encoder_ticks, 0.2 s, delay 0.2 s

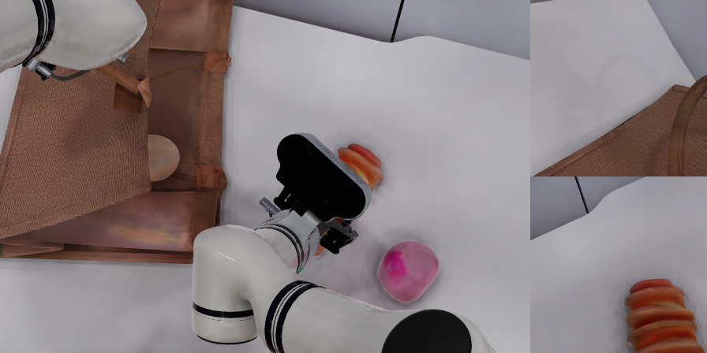R joints 84 124 10 44 -134 60 127, 436 -36 42, 56 -16 -81, -43 -90 -12, 53. L joints -117 -83 49 -66 -148 37 72, 477 253 223, 30 34 -89, 92 -35 18, 6. Camera 110 -53 989, 34 9 -94, 26 -97 0
3007,3456,2162,2549,525,2735,3495,53,712,1101,2604,1292,359,2469,2870,6

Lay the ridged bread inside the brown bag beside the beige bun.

2992,3483,2155,2488,524,2703,3474,50,712,1101,2604,1292,359,2469,2870,0
